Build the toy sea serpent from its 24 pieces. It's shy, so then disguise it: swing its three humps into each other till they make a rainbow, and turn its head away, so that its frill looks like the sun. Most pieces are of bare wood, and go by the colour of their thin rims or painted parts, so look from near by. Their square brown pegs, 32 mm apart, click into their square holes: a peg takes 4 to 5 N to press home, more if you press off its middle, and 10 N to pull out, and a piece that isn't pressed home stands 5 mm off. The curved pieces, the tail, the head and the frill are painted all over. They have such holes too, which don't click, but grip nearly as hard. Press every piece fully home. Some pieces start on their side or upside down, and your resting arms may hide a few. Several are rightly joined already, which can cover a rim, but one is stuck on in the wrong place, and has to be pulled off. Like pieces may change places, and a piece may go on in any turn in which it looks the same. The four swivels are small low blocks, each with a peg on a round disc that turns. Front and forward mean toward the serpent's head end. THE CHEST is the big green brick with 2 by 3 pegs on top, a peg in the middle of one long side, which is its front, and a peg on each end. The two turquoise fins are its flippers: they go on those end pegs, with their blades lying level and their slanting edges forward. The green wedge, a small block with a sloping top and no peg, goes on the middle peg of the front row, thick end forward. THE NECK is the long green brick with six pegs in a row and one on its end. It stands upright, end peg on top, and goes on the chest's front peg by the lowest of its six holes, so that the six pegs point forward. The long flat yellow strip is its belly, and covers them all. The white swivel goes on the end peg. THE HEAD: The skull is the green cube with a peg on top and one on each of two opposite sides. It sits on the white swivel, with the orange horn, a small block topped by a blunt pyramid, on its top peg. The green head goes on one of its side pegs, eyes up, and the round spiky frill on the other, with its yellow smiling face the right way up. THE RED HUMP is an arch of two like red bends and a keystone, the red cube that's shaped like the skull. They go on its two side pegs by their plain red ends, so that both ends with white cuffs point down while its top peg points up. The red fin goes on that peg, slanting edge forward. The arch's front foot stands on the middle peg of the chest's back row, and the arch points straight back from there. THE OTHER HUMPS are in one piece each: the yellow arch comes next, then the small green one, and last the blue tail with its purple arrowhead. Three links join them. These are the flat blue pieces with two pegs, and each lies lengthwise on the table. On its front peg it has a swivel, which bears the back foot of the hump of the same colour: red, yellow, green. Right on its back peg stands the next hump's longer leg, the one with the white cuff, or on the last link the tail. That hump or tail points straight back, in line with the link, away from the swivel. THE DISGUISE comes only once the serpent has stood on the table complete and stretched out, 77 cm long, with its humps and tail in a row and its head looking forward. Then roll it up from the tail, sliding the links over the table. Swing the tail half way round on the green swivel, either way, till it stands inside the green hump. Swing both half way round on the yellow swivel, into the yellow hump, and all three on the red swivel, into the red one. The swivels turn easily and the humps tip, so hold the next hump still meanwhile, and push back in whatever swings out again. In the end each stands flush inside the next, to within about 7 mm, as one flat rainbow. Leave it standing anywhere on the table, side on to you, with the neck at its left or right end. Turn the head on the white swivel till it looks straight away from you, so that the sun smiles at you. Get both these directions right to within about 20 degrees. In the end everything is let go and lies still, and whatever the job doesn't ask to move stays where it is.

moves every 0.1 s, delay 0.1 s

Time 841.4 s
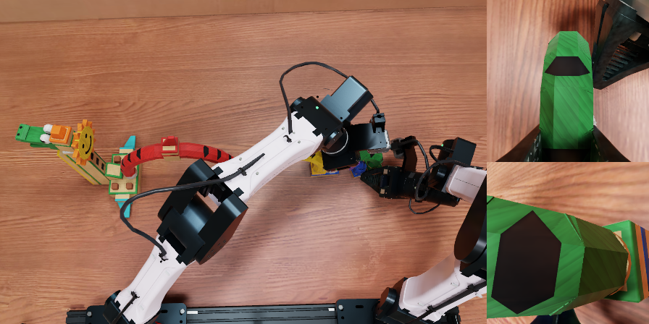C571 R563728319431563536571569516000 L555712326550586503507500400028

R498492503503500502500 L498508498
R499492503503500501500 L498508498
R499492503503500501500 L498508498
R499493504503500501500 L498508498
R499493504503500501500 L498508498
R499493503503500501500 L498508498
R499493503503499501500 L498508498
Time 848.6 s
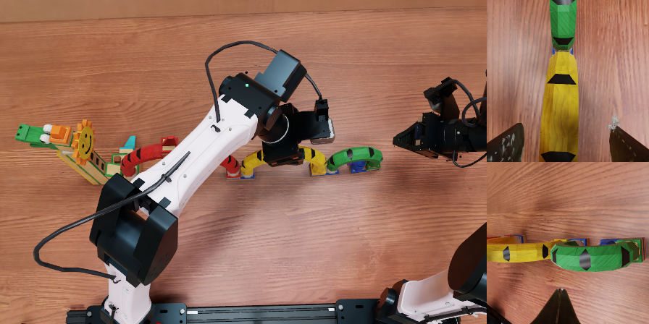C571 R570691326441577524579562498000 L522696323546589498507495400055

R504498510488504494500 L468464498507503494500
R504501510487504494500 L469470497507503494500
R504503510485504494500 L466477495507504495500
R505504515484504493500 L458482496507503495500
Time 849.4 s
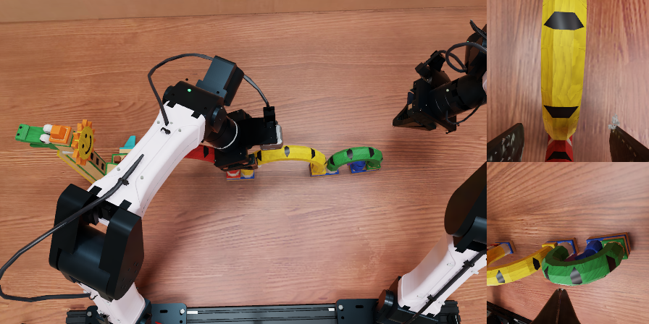C571 R572694336450586503584549477000 L502701322547589498505495400055

R502536502487503494500 L502481504506501496500
R501536502489502495500 L503480506506501496500
R500535500489501496500 L503480506505501496500
R500527496491501497500 L503480506505501496500
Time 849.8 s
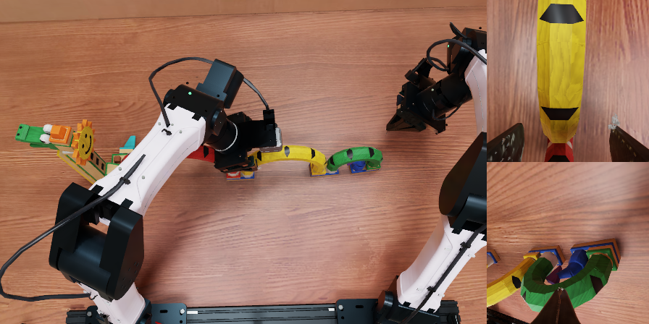C571 R572704338453588494585543469000 L503703322547588498505495400055

R498524494492500498500 L503480506505501496500
R496521492493500498500 L503478506506501496500
R494524490493500499500 L503477506506501496500
R494524489492500499500 L503477506506501496500
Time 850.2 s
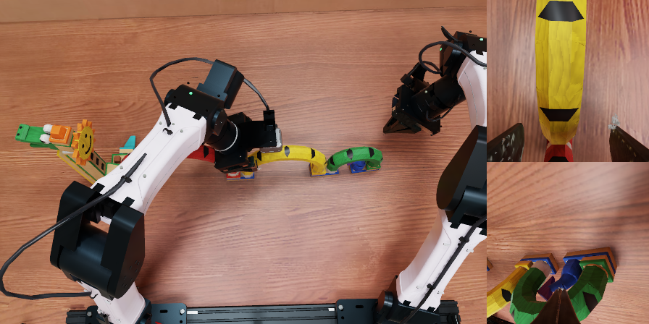C571 R572709338454589493585541467000 L503703322547588498505495400055

R494522488492500500500 L503477506506501496500
R495520489493500499500 L503477506506501496500
R495519490493499499500 L503477506506500496500
R495519490493499499500 L503478506506500496500
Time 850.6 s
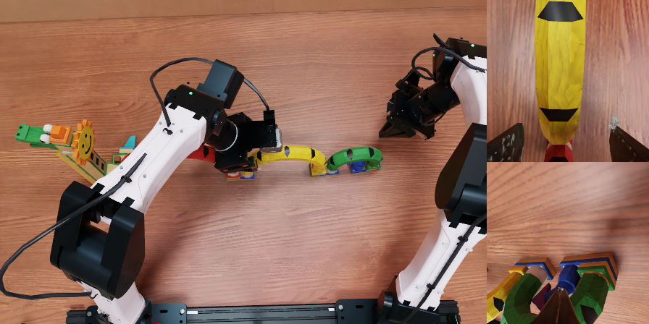C571 R571713337454589491585540466000 L503703322547588498504495400055

R496517490494499499500 L502480505505500496500
R497514490494500499500 L501481504505500497500
R498511490494500499500 L501481504505500497500
R498509492495500499500 L501481505505500497500
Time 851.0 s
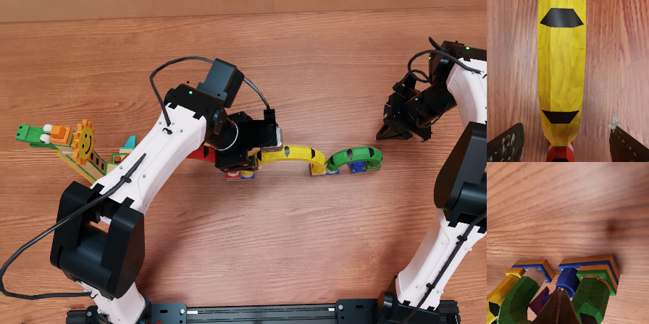C571 R570714337454589490585540466000 L503703322548588498504495400055

R498509492495499499500 L501481505505500497500
R498509492495499499500 L501481505505500497500
R498509492495499499500 L501481504505500497500
R498509492495499499500 L501481504505500497500
R498509492495499499500 L500483503504500497500
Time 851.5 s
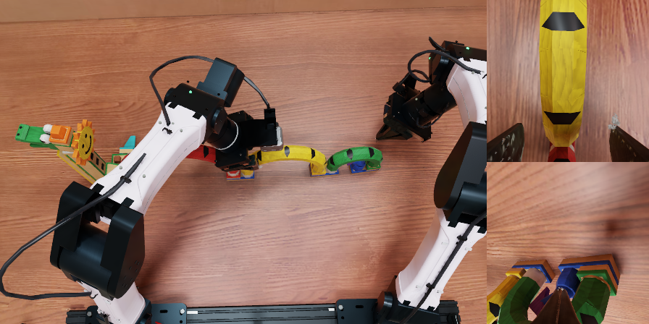C571 R570714337454589491585540466000 L503702322548588498503496400055

R498509492495499499500 L500484503504499498500
R498509493495499500500 L500484503504499498500
R499508494496500500500 L500484504504499498500
R500504496 L500484504504499498500
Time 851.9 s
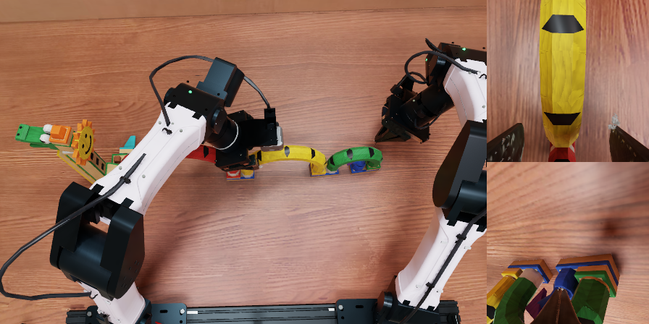C571 R570716336455589488586539466000 L503702322548588498503496400055

R500501498 L499484503504499498500
L499485503504499498500
L499485503504499498500
L499485502504499498500
L499485502504499498500
L499486502504499498500
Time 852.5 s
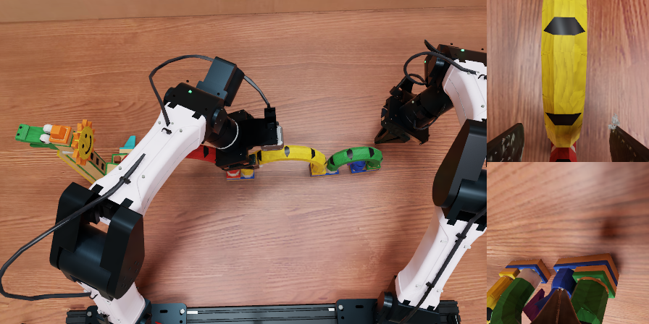C571 R570716336455588487585538465000 L504701322549587499503497400055

L499487503503499498500
L499487502503499498500
L499487502503499498500
L499487503503499499500
L499487503503499499500
L499487503503499498500
L499488502503499499500
L499488502503499499500
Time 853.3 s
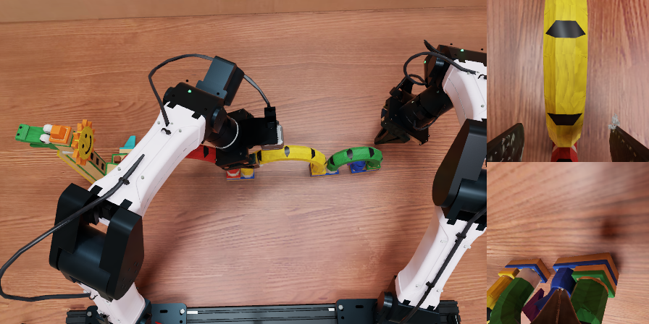C571 R570717336455588487585538465000 L504701323549587499503497400055

L499488502503499499500
L499488502503499499500
L499488502503499499500
L499489502503499499500
L499491502
L498496501
L498499501
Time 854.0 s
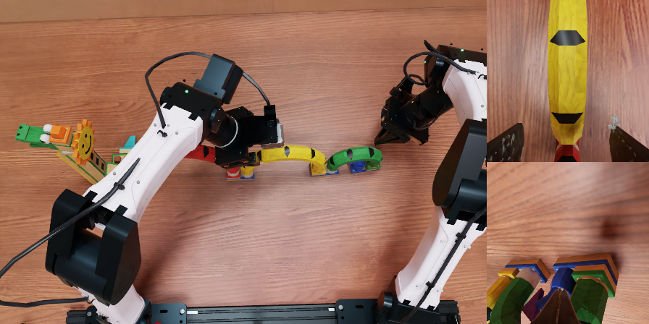C571 R570717336455588487585538465000 L504698323550587501503500400055

hold
hold
L498499501
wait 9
L502510498
L504518497499500500500
L504521495
L505526490495501502500
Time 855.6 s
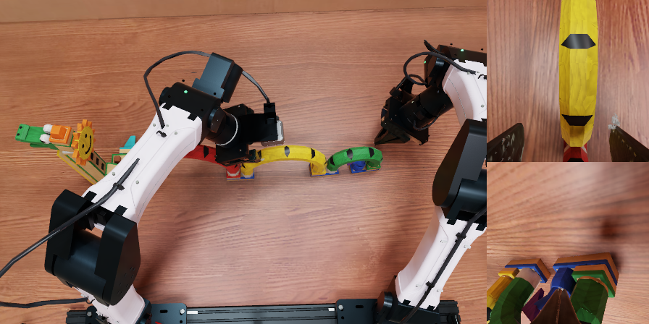C571 R570717335455588487585538465000 L504698325551586504504503400055

L506526491495501502500
L507527492495500502500
L506528490494501502500
L505529489494501503500
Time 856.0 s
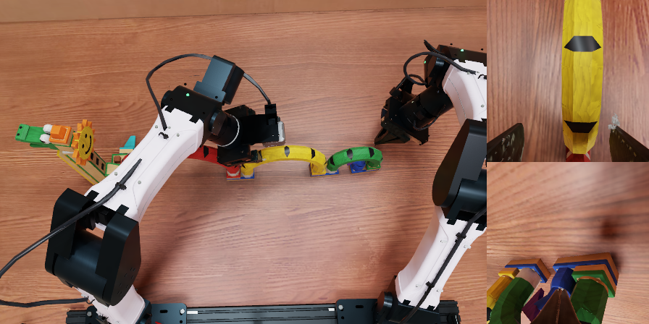C571 R570717335455588487585538465000 L505699325552585506504504400055

L505531490494501503500
L505531490493501503500
L505531490493500503500
L505530491493500503500
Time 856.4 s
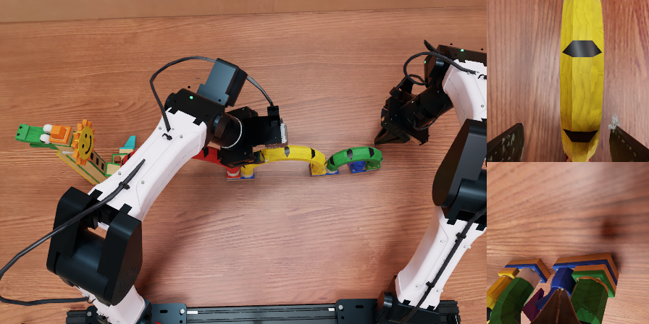C571 R570717335455588487585538465000 L506701325552585506504505400055

L504527491494501503500
L504525492494501503500
L503524492495501503500
L503523492495501502500
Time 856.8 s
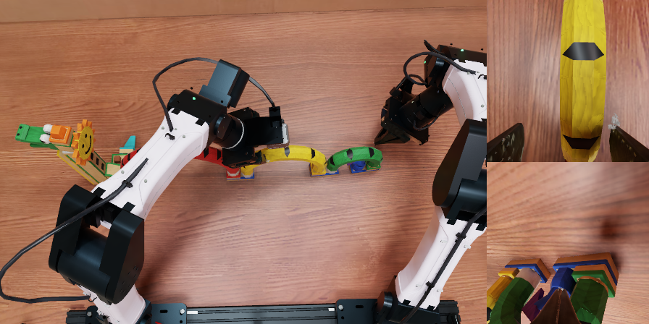C571 R570717335455588487585538465000 L507702325552585506505504400055

L503523492495501502500
L502523491494501503500
L502524491494501503500
L502524491494501503500
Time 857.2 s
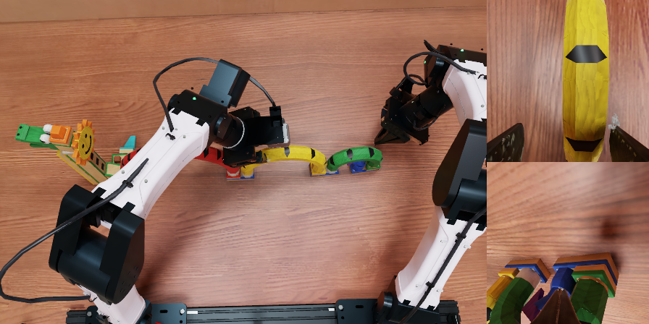C571 R570717335455588487585538465000 L507701326552585507505505400055

L502523490494501503500
L502523491494501503500
L502524491494501503500
L502524491494501503500
L502524490494501503500
L502523491494501503500
L502524490494501503500
L500500500500500500500
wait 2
L502501499
L504513493497501501500
L505522489494502502500
L505530486492502503500
L504535484491502504500
L503538483490502504500
L502538484490502504500
L501532487492501503500
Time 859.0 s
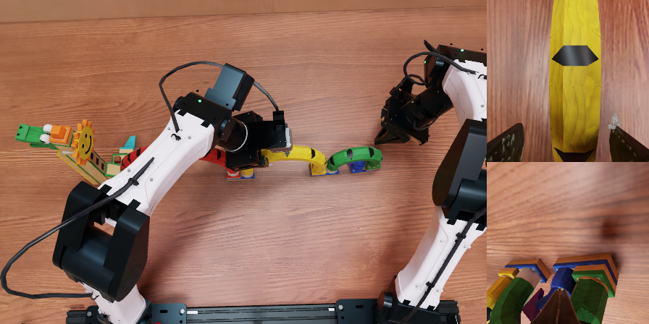C571 R570717335455588487585538465000 L508705324551586504503503400055

L501527488493501503500
L499516492495500502500
L498506497498500501500
L499506497
L500507496
L500507496
L500507496
L500507496
L500507496
L500507496
L500507496
L500507496
L500506497
L499506497
L499506497
L499506498
L499506498
L499506498
L499506497
L499506497
L498507497
L498508496497500501500
L498509496497500501500
L498510496497500501500
L498509496497500501500
L499509496497500501500
L499507497
L500506498498500500500
L500505498
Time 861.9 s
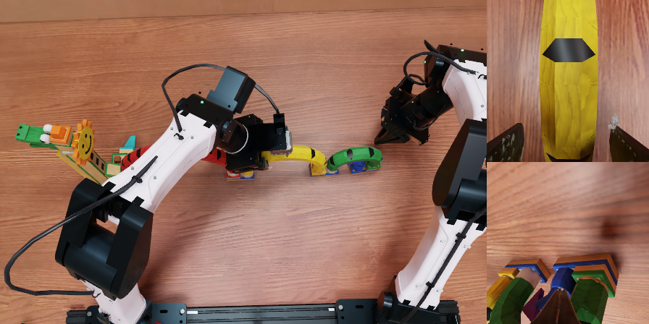C571 R570717336455588487585538465000 L508706323550586502503501400055

L500505498
L500505498
L500505498
L501505498
L501505498
L501505498
L501505499
L500505499
L501504499
L501504499
L501504499
L501504499
L501504499
L501504499
L501504499
L501503500
L500501500
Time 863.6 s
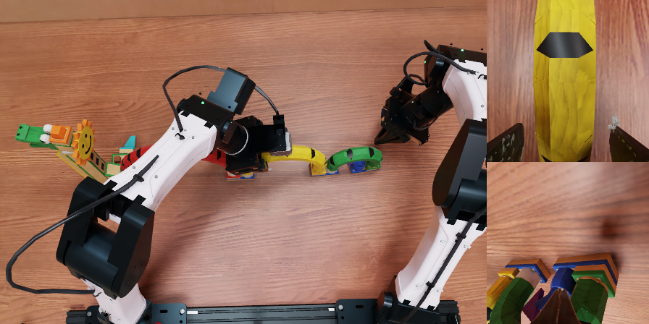C571 R570717336455588487585538465000 L508707323550587501503500400055

hold
L501499500500500500460
L501499500500500500460
L501499500500500500467
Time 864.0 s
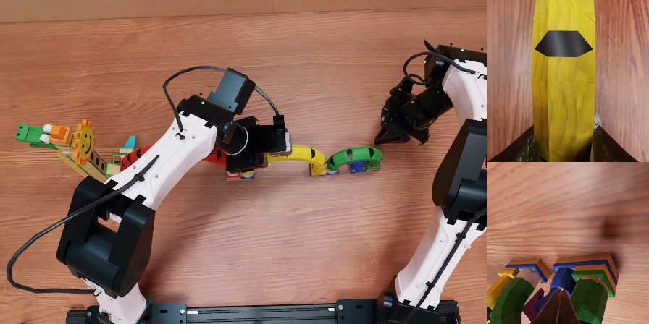C571 R570717336455588487585538465000 L508708323550587501503500400031

L500499501500500500473
L500499501500500500473
L500499501500500500473
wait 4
R498499497503500499500 L500505498499500501490
R495498494505499499500 L500511496497500502490
R495498489504499499500 L499511497497500502490
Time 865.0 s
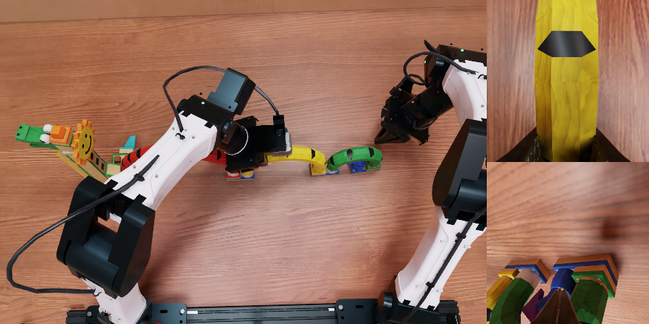C571 R570717336455589487586538465000 L508708323550587501503500400028

R496494485 L499510497497500502490
R500492477506497499500 L499510497498500502490
R502494468509494499500 L499510497498500502490
R502495460511491498500 L499510497497500502490
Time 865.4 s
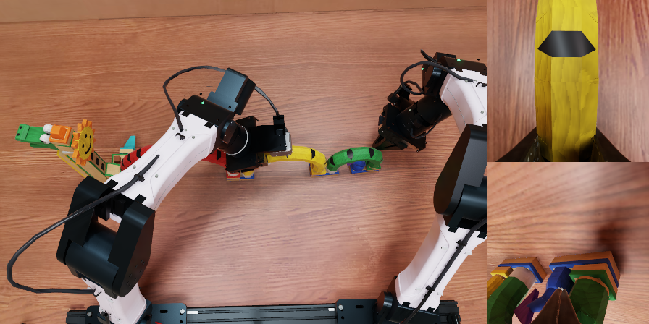C571 R569718331456590491587539469000 L508708323550587501503500400028

R502496457511490498500 L499510497497500502490
R499498457511489498500 L499510497498500502490
R496499458511489498500 L499510497498500502490
R492500459511489498500 L499510497498500502490
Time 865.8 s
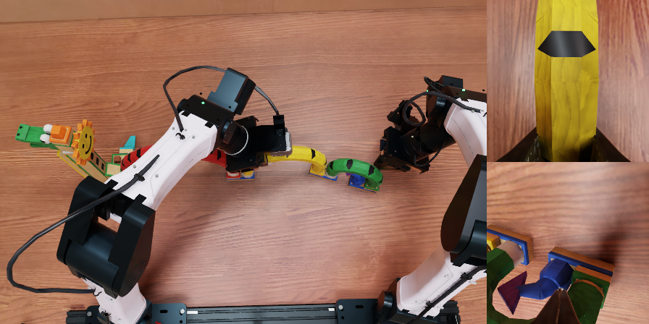C571 R568717320458591496589541480000 L508708323550587501503499400028

R489501460510489498500 L499510497498500502490
R485502462510489499500 L499510497498500502490
R482502463510489499500 L499510497498500502490
R475502465511488499500 L498510497498500502490
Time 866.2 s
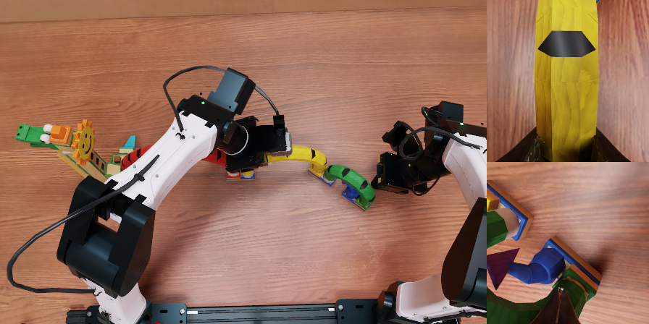C571 R565717310460591503591540493000 L508708323550587501503499400028

R471502467511489499500 L498510497498500502490
R468502470510489500500 L498510497498500502490
R466503472509490500500 L498510497498500502490
R464504476509492501500 L498510497498500502490
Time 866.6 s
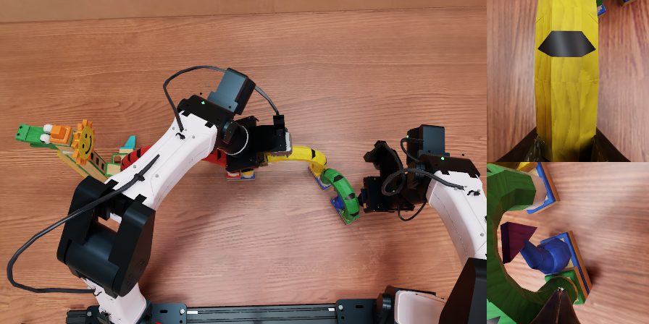C571 R556717301461592510592538511000 L508708323550587501503499400028

R464504478508493501500 L498510497498500502490
R465504481507494501500 L498510497498500502490
R466504484507495501500 L498510497498500502490
R468505487507496501500 L498510497498500502490
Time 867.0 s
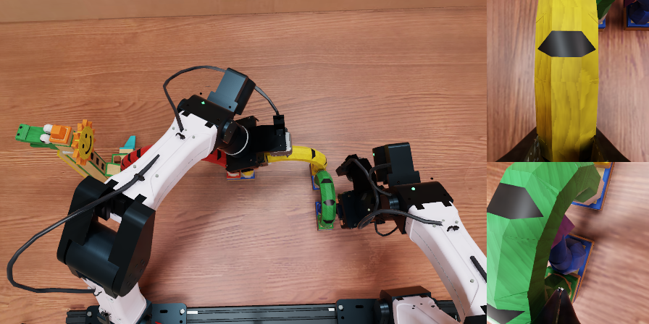C571 R543717298459590517589535528000 L508708323550587501503499400028

R472506490505497500500 L498510497498500502490
R481506491503499500500 L498510497498500502490
R486507494502500499500 L498510497498500502490
R489507496502500499500 L498510497498500502490
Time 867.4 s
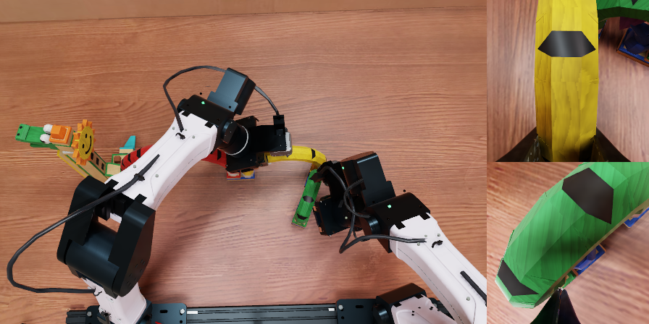C571 R533717297458588522587533537000 L508708323550587501503499400028

R490507497 L498510497498500502490
R493509497500500499500 L498510497498500502490
R494509497500500499500 L498510497498500502490
R494507498501499499500 L498510497498500502490
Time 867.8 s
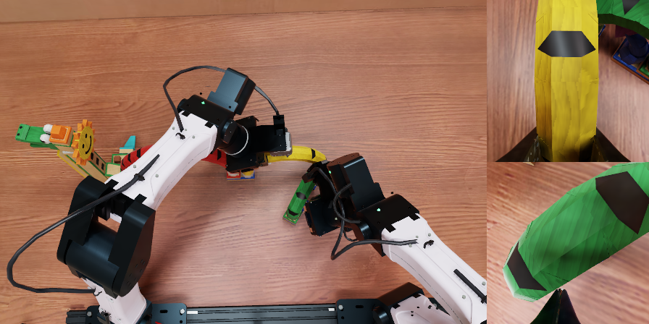C571 R529717298458588524586531539000 L508708323550587501503499400028

R495506498 L498510497498500502490
R499508496 L498510497498500502490
R502509494498501499500 L498510497498500502490
R502508494 L498510497498500502490
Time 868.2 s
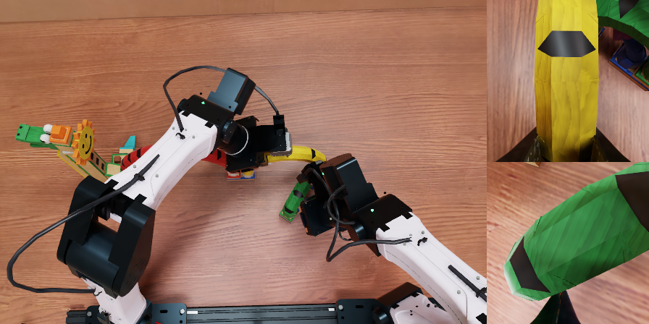C571 R527718298458588524586530541000 L508708323550587501503499400028

R503508494 L498510497498500502490
R503507494 L498510497498500502490
R503506495 L498510497498500502490
R503506495 L498510497498500502490
R503506495 L498510497498500502490
R503506495 L498510497498500502490
R503506495 L498510497498500502490
R503506495 L498510497498500502490
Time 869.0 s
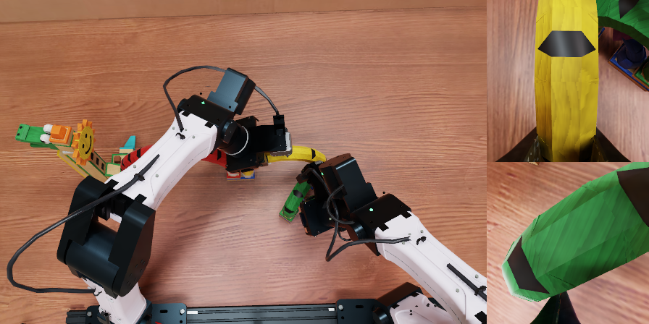C571 R527718298458588523586530540000 L508708323550587501503499400028

R502505496 L498510497498500502490
R501503497 L498510497498500502490
L498510497498500502490
L498510497498500502490
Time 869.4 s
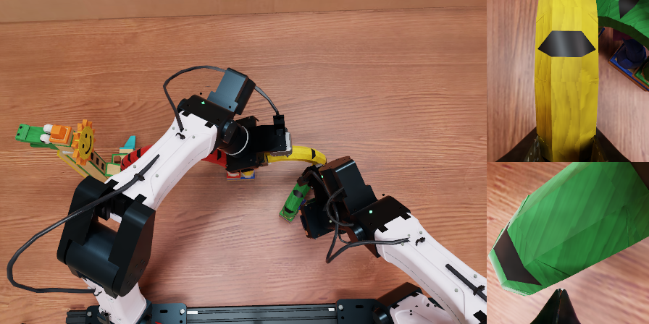C571 R528720296459588522587531539000 L508708323550587501503499400028

L498510497498500502490
L498510497498500502490
R504490499503499501500 L498510497498500502490
R507480499504500502500 L498510497498500502490
R510474500505499502500 L498510497498500502490
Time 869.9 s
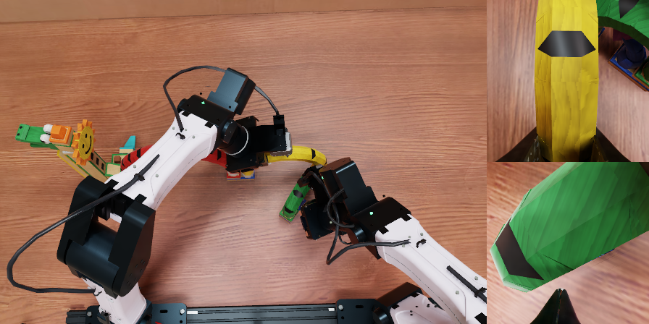C571 R528719296459588522587531540000 L508708323550587501503499400028

R511473503506499502500 L498510497498500502490
R508482500506501501500 L498510497498500502490
R505489496507503501500 L498510497498500502490
R504493494507506500500 L498510497498500502490
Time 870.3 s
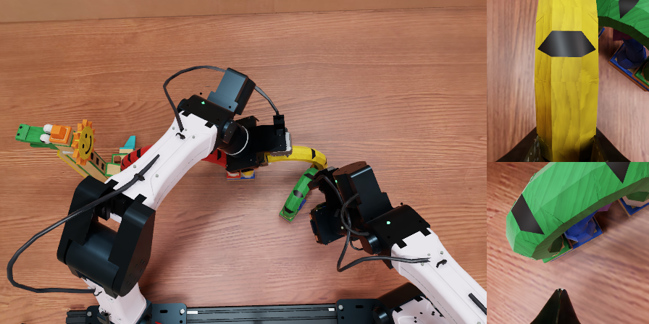C571 R532713294458586528587530540000 L508708323550587501503499400028

R506498492506509499500 L498510497498500502490
R505498496506511499500 L498510497498500502490
R504498499507512500500 L498510497498500502490
R503499500507513500500 L498510497498500502490
